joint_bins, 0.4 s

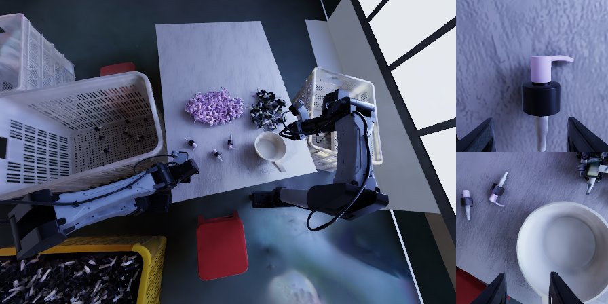R joints -17 87 86 -87 -31 -41, 272 -305 226, 19 48 -86, 46 -82 -35, 32. L joints -61 74 38 -45 -14 -57, 139 138 45, 28 -2 -96, -6 -100 0, 52. Camera 31 -11 745, 29 -10 -95, -3 -100 9

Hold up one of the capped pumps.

127 130 124 129 123 121 82 131 141 119 150 127 131 133
